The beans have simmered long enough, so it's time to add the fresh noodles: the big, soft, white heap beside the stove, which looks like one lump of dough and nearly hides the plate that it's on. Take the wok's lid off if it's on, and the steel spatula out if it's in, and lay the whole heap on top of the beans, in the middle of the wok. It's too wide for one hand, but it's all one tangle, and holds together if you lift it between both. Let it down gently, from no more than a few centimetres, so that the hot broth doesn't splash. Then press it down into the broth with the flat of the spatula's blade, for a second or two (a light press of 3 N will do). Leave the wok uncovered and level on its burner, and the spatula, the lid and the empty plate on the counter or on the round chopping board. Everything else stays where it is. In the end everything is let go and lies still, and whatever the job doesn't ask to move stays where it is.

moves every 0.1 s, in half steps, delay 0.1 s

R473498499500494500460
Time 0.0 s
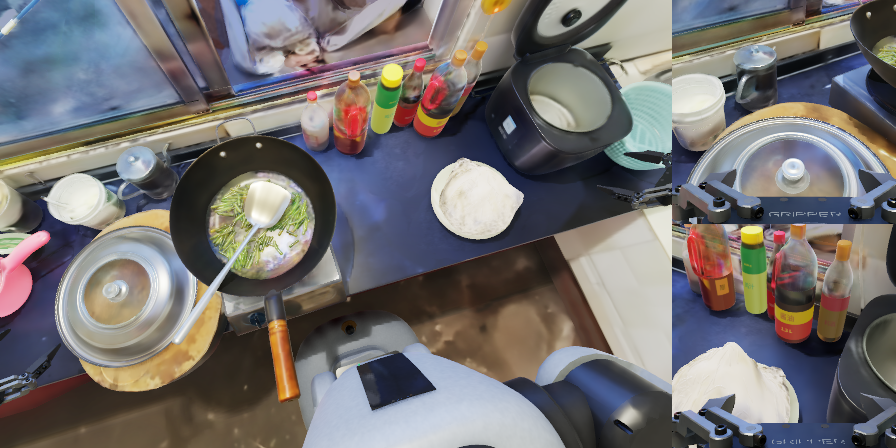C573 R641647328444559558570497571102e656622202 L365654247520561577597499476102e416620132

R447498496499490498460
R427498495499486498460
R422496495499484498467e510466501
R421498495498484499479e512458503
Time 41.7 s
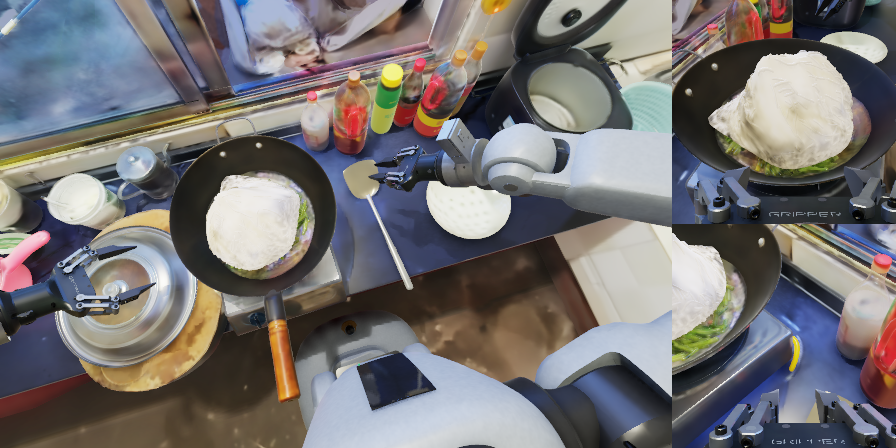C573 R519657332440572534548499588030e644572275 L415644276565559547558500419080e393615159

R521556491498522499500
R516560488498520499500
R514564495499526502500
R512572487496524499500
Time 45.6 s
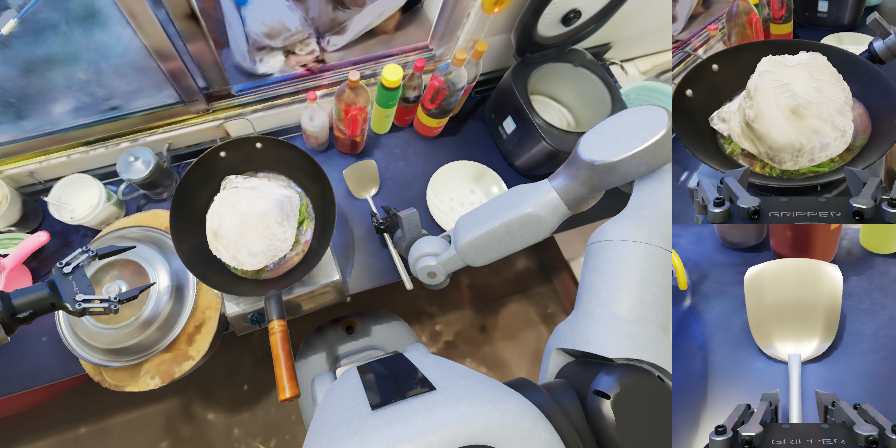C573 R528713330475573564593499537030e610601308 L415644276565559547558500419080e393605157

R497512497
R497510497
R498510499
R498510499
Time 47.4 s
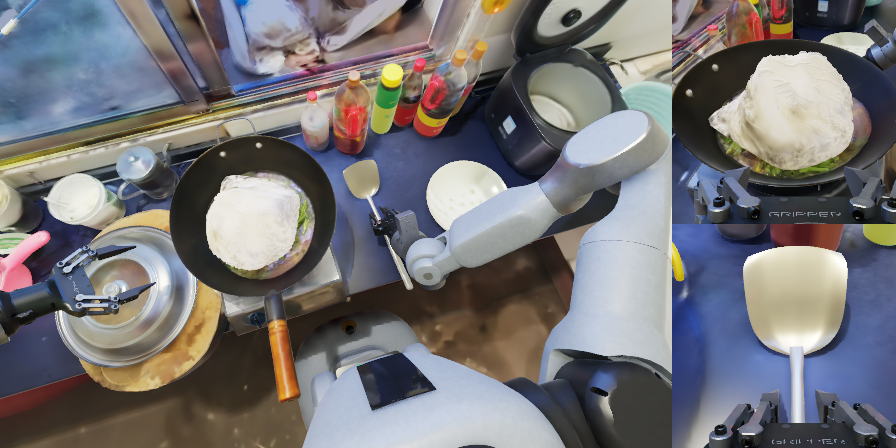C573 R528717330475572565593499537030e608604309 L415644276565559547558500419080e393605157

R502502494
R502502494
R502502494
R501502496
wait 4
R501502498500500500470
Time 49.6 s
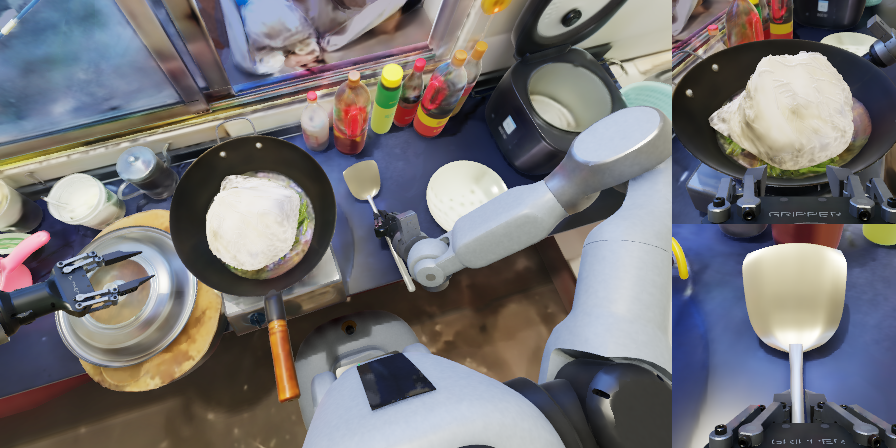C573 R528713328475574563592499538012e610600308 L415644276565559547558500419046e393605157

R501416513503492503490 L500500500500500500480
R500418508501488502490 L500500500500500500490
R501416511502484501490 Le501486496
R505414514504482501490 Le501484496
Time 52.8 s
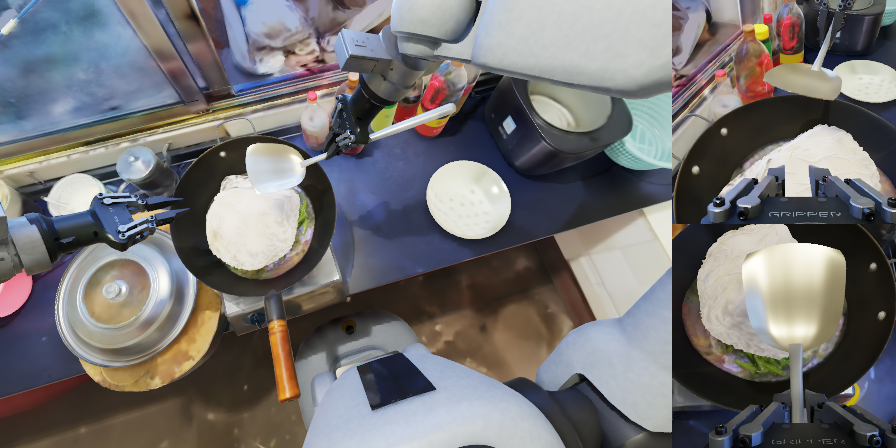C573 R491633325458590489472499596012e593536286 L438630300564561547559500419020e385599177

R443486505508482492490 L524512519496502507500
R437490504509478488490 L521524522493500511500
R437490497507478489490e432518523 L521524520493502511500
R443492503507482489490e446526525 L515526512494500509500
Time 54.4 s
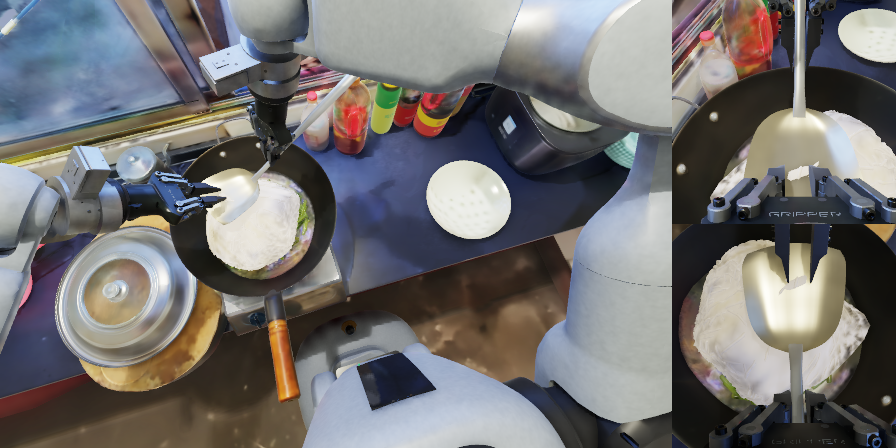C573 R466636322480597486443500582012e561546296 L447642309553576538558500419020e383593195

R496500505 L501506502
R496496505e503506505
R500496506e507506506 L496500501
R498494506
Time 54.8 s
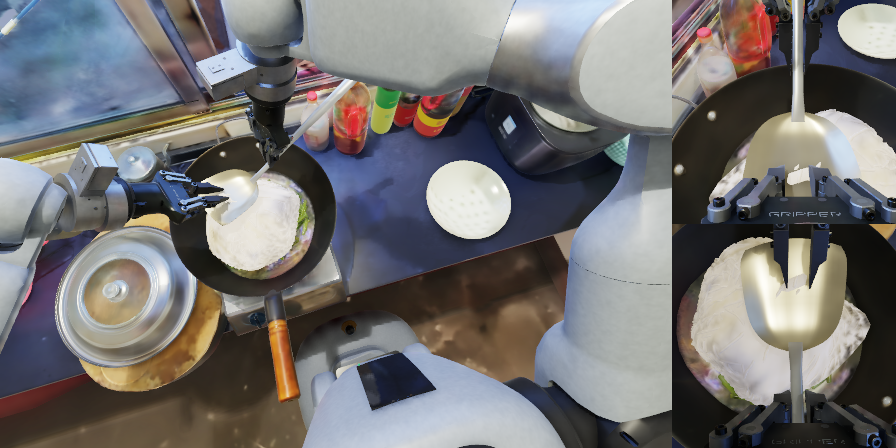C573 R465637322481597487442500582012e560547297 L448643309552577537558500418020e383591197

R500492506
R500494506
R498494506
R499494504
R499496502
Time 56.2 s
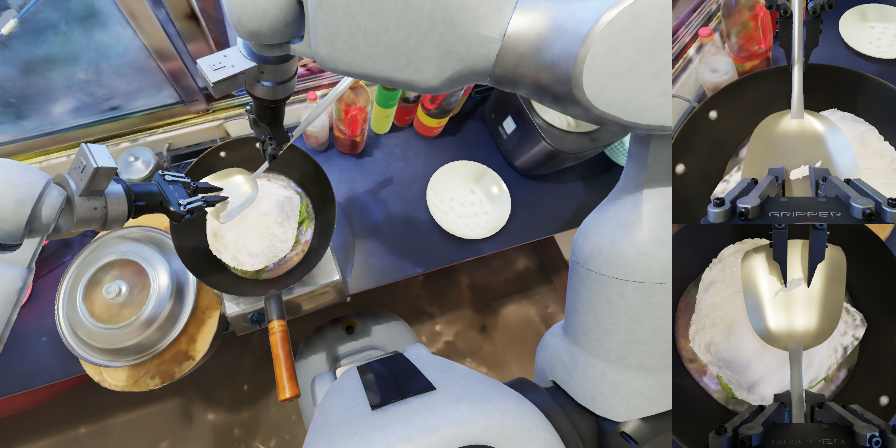C573 R465637323480597487443499582012e561548297 L448643309552577537558500419020e383591196

L499510498e501488496
L499512498e501486496
L499512498
L501512498
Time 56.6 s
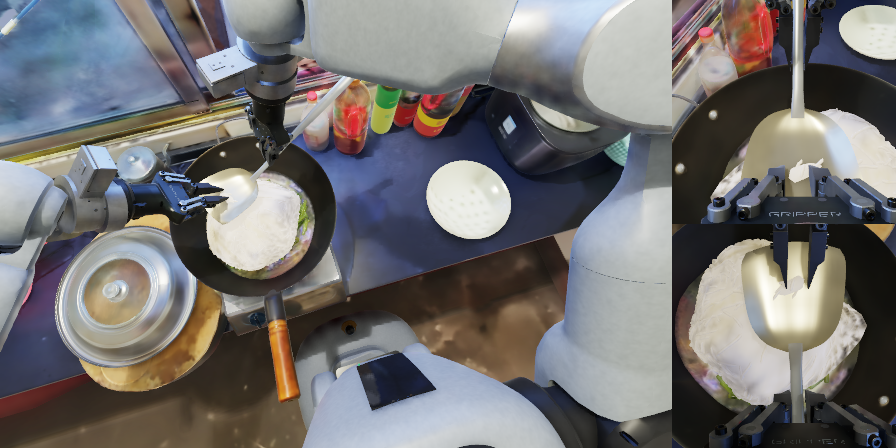C573 R465637323480597487443499582012e561548297 L448644309553576538558500419020e383590196

L501512498
L501510498
L501512498
L501512498
L499512498
L499512498
L499512498
L499512498
L499514498
L499514498
L499514498
L499514498
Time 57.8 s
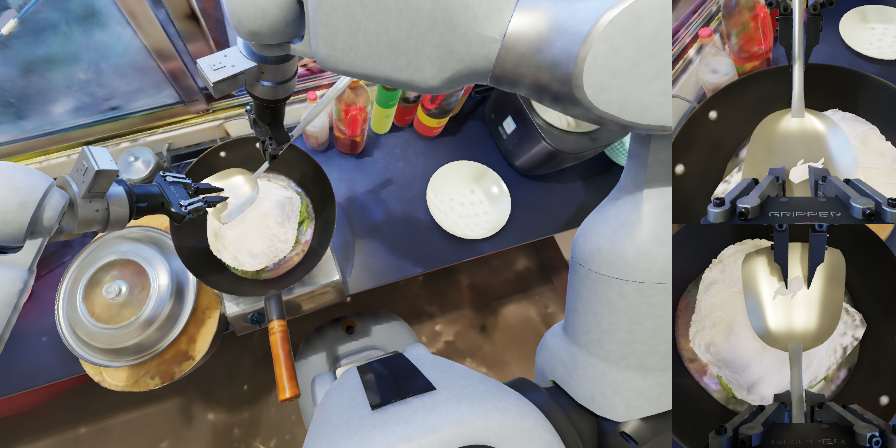C573 R465637323480597487443499582012e561547297 L448644309553576538558501419020e383589196

L499514498
L499514498
L499514498
L499514498
L499514498
L499514498
L500500500500500500500
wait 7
R502486501 L500484500
R502472501 L501464498
R529468506498508508490 L484454489503500497500
R556474509494516515490 L470454481505500495500
R562486509492516512490 L465466484505498495500
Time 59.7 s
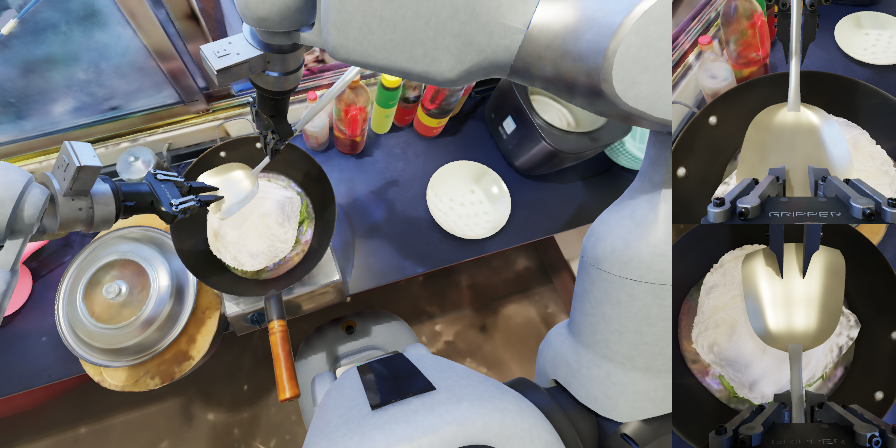C573 R469632324476596487446498584012e566546297 L446638307554575538558500418019e383590194

R560496502493516511490 L466478480505500495500
R565502499492518512490 L460486472506502493500
R574504503492518512490 L454488473508500492500
R574508503492518512490 L454488473508498492500
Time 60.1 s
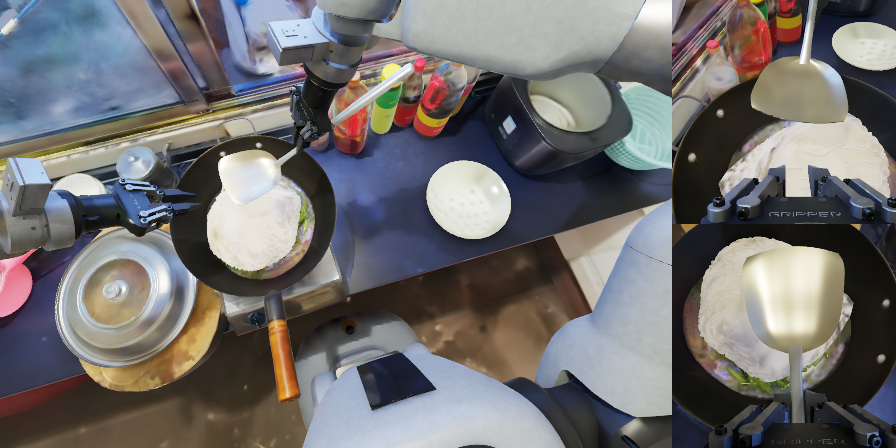C573 R481630327465593487458497590012e586546297 L438634302557571540558500418019e384594186

R572512501492520514490 L454488471506498491500
R568512500492520512490e588504472 L455488473506500493500
R566516499494522513490e582502464 L454486473506500493500
R568520502496522514490 L450486470508500492500
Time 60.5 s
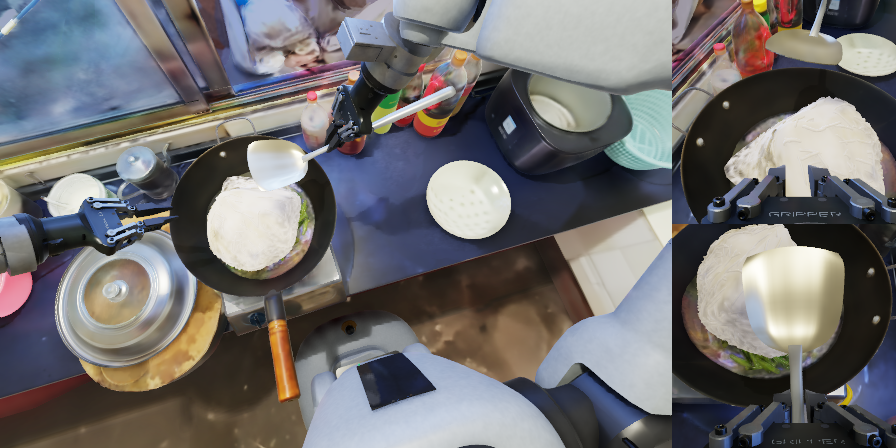C573 R495632329454588489472497596012e605549293 L429633296561566543558499418019e385600177

R565522499495520511490 L454488473508498494500
R561526498495520509490 L454488473506498493500
R561528498497524512490e572518457 L453484468506500491500
R556528499497522510490e561512459 L453488475506498491500
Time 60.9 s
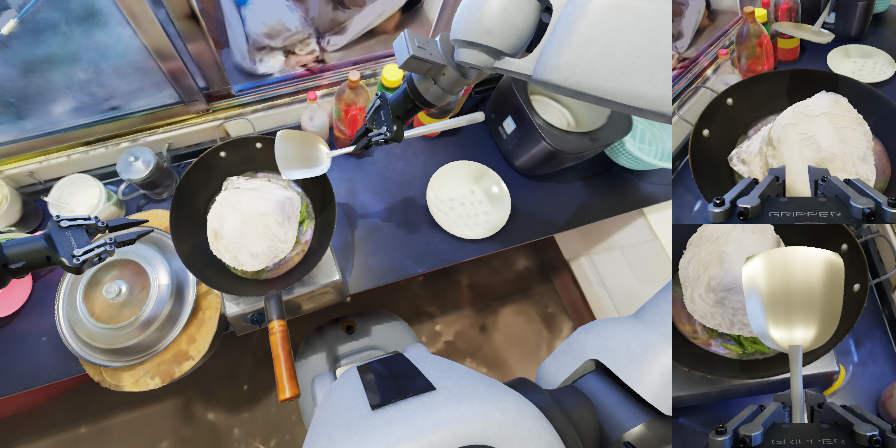C573 R507636331446584496488497599012e622554287 L420631289565561546558500418019e387604171

R555532496498520508490 L474492489
R554536498499524510490 L494494498
R549536495497522510490 L501494502
R544540491497522510490e546524461 L501494502
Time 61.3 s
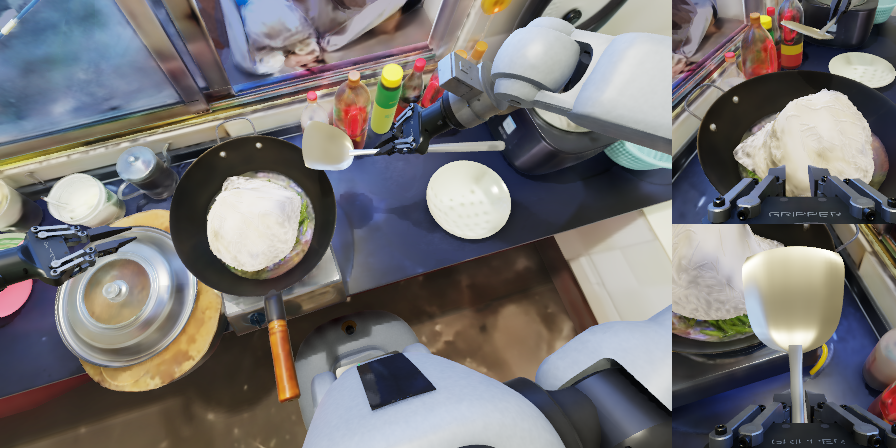C573 R519642333440580506506496600012e635559279 L415630286566558547559499419019e388606168

R547544496498524508490e545526458 L501494502
R545544494498522506490 L502496501
R535548493498520508490
R531558494500522508490e534538474
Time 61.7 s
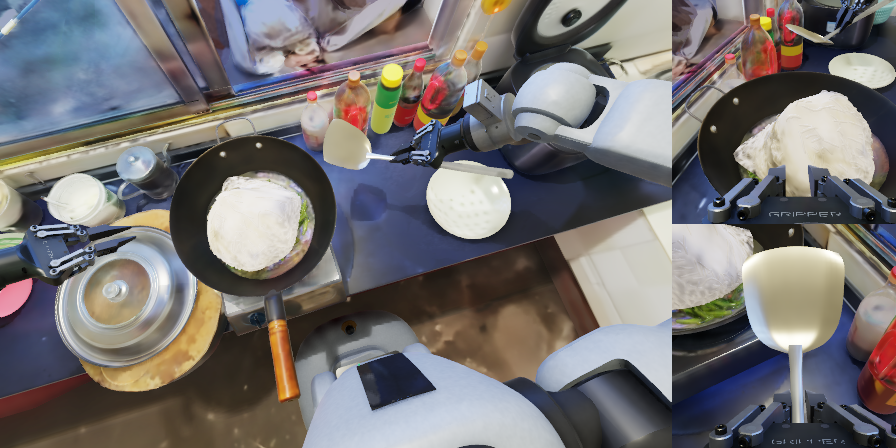C573 R528651335438577517523497597012e644566271 L415629287566558548559500419019e388606169

R531564494498522506490e530536475
R524566488498520506490
R517570492498520506490
R514578487496518505490
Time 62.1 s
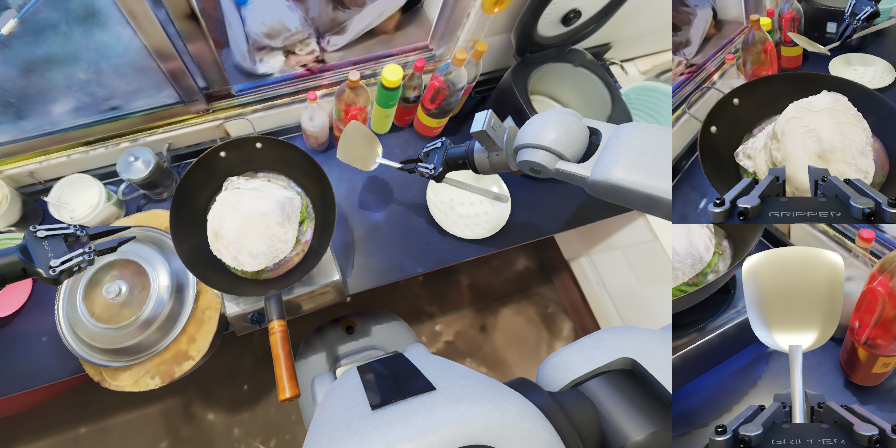C573 R535663336439574528539497592012e650574267 L415629287566558548559500419019e388606169

R506550487497510503490
R502552486498510501490
R496560493501512502490
R496578484498514501490
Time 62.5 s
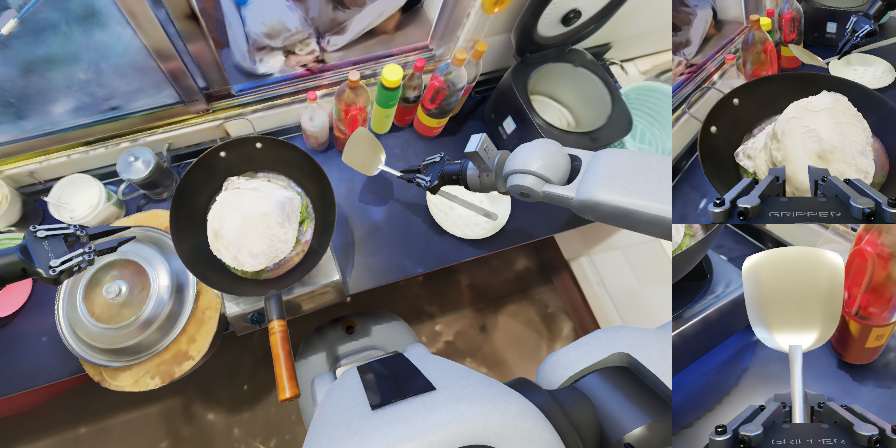C573 R537674336440572535549498587012e650579269 L415629287566558548559500419019e388606169

R496554484498508501490
R494552486498506501490 Le501488498
R491562494499510502490 Le501488498
R493578488498512501490
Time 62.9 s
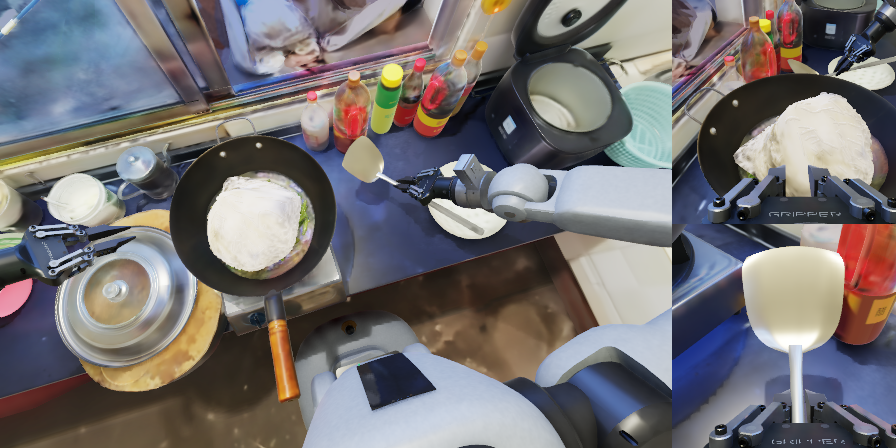C573 R537686336442571540556498583012e647581275 L416629286566558548558500419019e388605168

R495554488498506499490
R495554488498506499490
R492560498499510502490
R494572490498510501490
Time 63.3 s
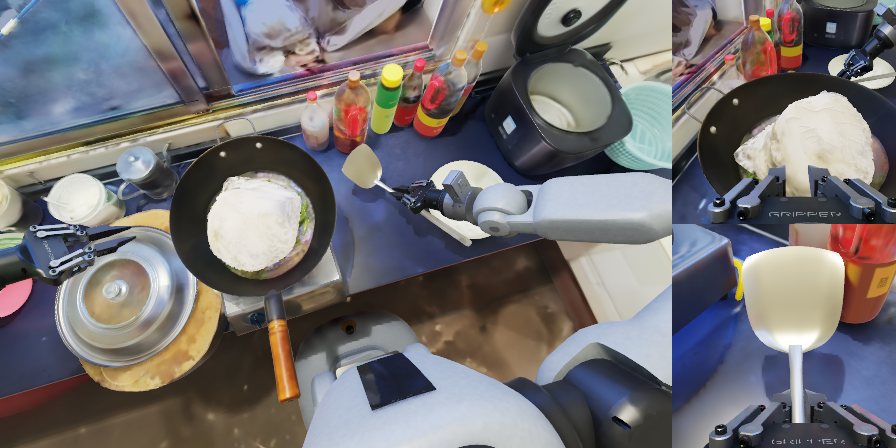C573 R536697335445571545562499579012e642585283 L415629286566558548559500419019e388605168

R496548491
R496538493498502499490
R494534498
R495536496500502500490e488528515
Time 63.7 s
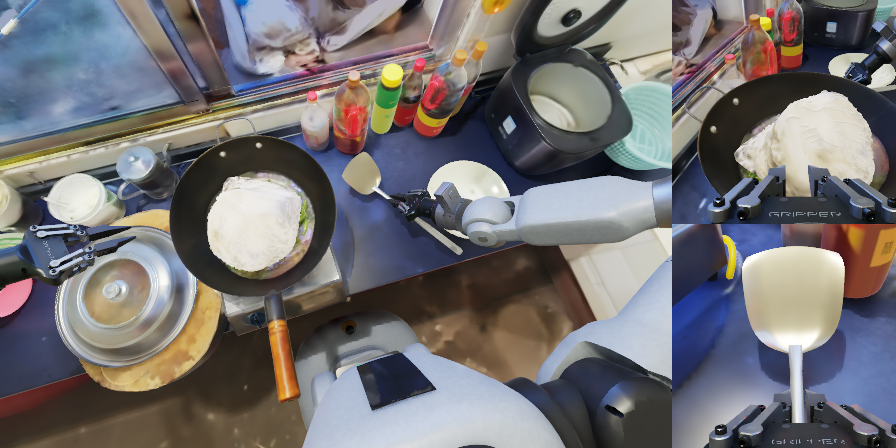C573 R536707335447571546565499576012e637589289 L415629287566558548559500419019e388604168

R497530495e493526511
R497516495
R496512499
R494512498
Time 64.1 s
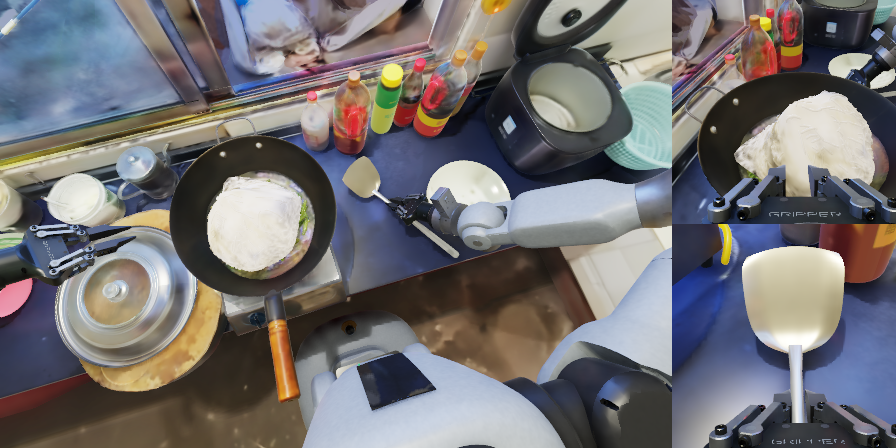C573 R536712334448571547566499575012e636593291 L415629287566558548559500419019e388604168

R495514496
R495512496
R494510498 Le500488500
R495512496 Le500488500
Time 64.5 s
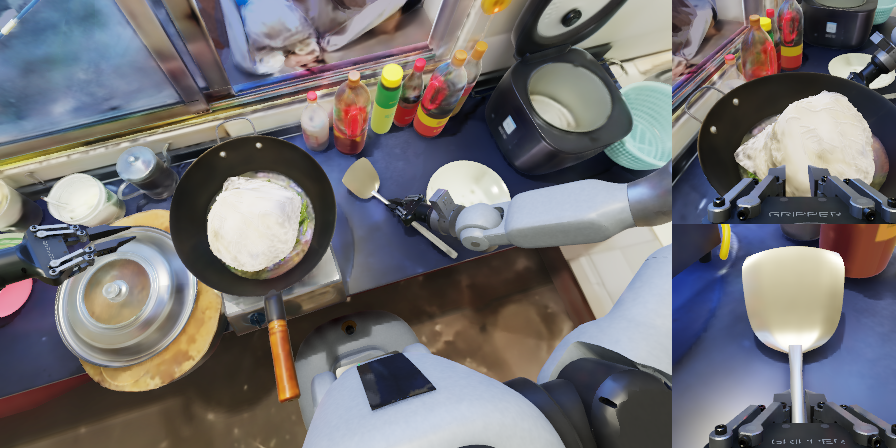C573 R536715334448571547566499575012e634594293 L416629287566558548559500419019e388604168

R494510498
R495506496
R494500498
R494500498
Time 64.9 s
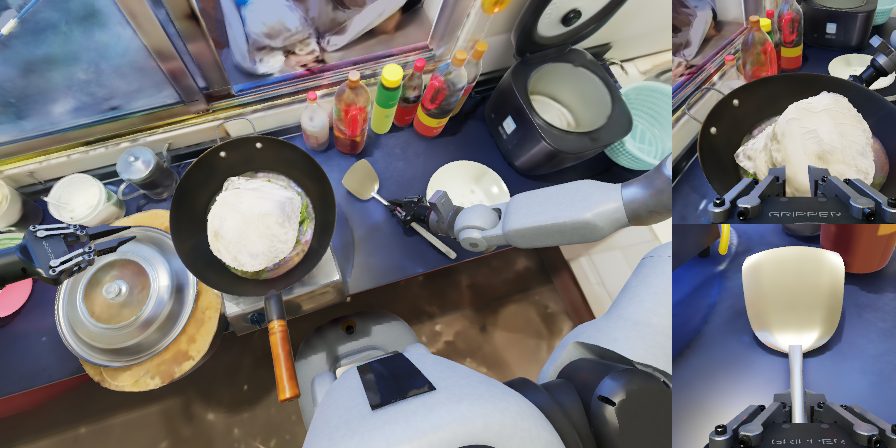C573 R536716334448571547566499575012e633595293 L416629287566558548558500419019e388603168

R494500498
R495500496
hold
hold
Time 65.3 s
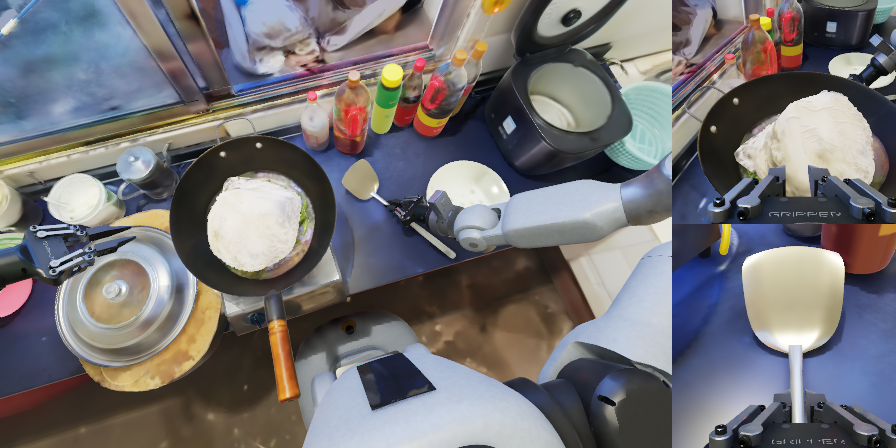C573 R536716334448571547566499575012e633596294 L415629286566558548559500419019e388603168

hold
R499498498500500500539
R500498500500500500539
R500498500500500500532
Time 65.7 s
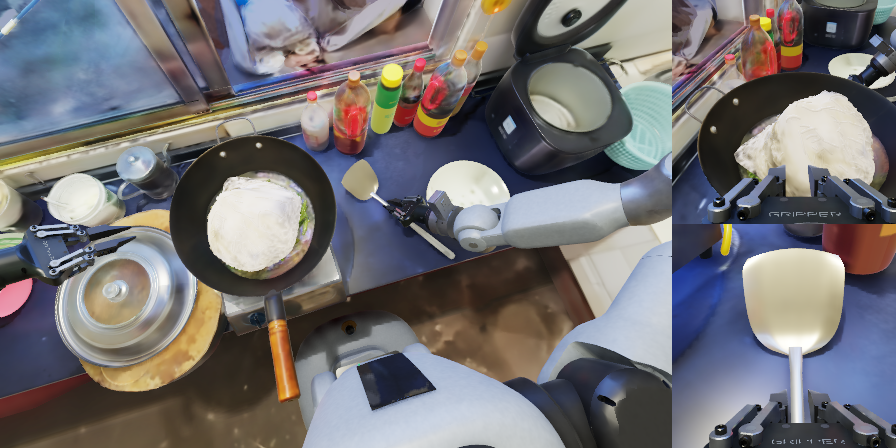C573 R535716334447571547566499575027e633595293 L415629287566558548559500419019e388603168

R502498501500500500512
R504462495500508500500
R506428487500516500500e532468467
R499408479499520502500
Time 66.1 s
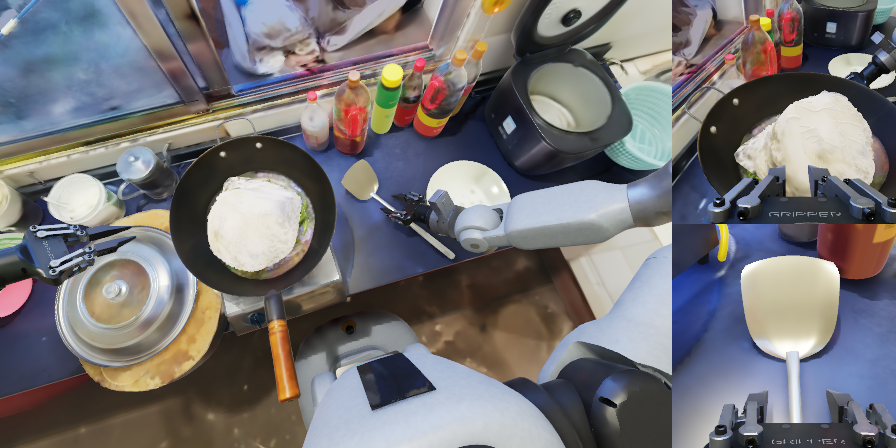C573 R536712334450571549569498573049e635594291 L415629287566558548559500419019e388603168

R500408477498520501500
R499408479499518502500
R496404482501518502500
R495442486499510502500
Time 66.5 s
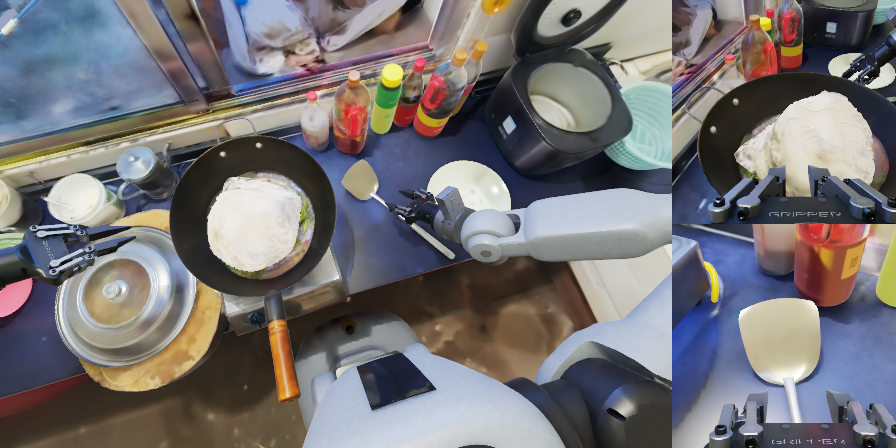C573 R537694331458571556579499562049e642588284 L416629287566558548559500419019e388603168

R494478492e512502485
hold
hold
hold
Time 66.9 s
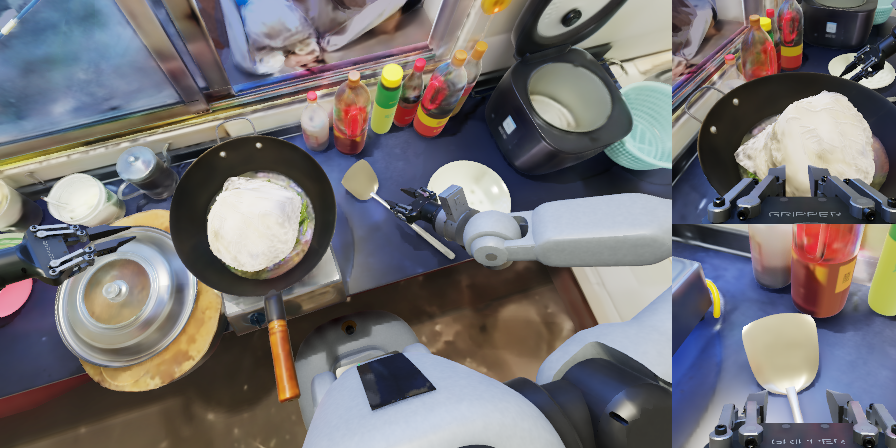C573 R536689330458571557580499560049e644587281 L416629287566558548559500419019e388603168

hold
hold
hold
hold
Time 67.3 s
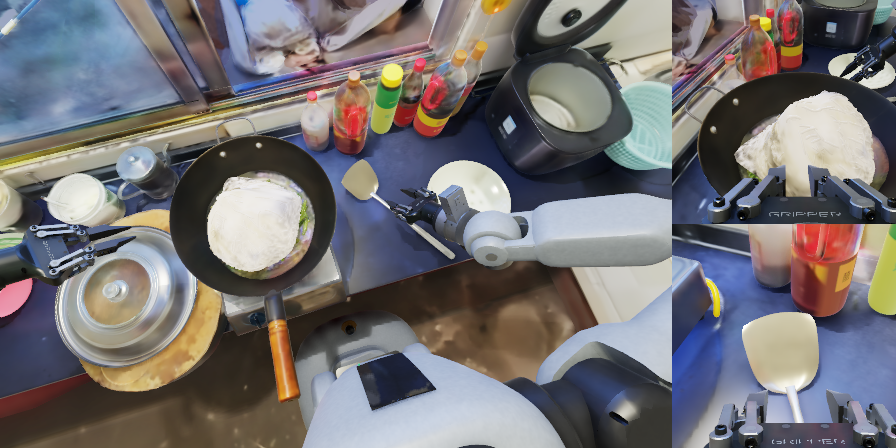C573 R537689330458571557580499560049e645588280 L416629287566558548559500419019e388603168

hold
hold
hold
hold
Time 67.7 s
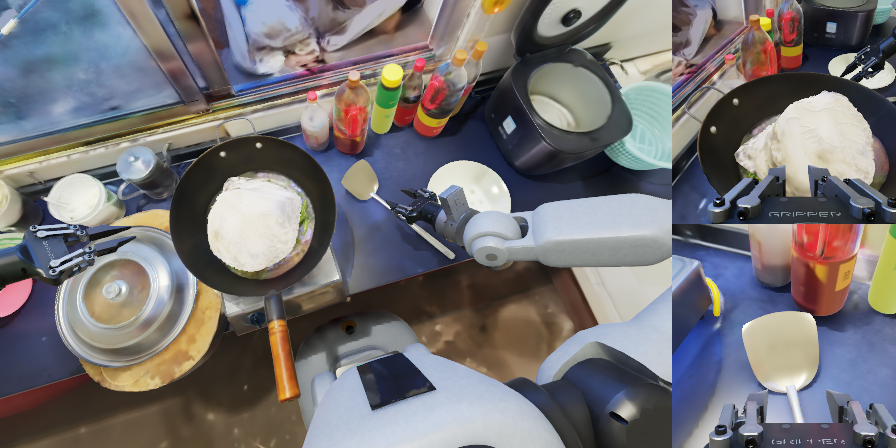C573 R537689330458571557580499560049e645588280 L416629287566558548559500419019e388603168

hold
hold
hold
hold
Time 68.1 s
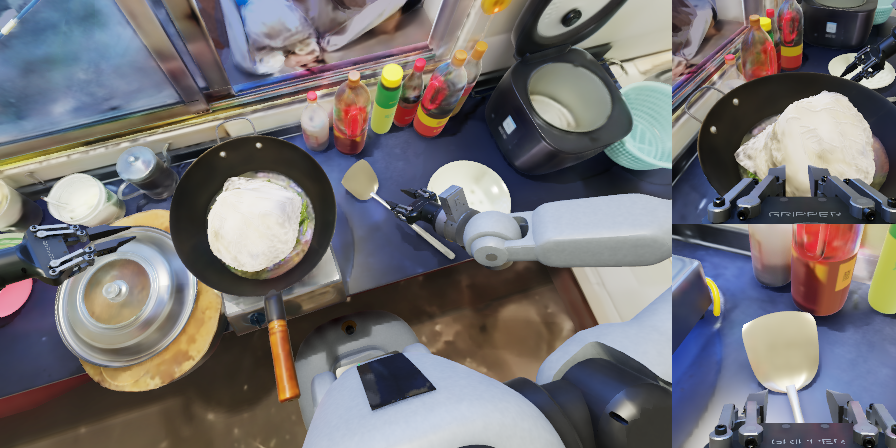C573 R537689330458571557580499560049e645588280 L416629287566558548559500419019e388603168

done
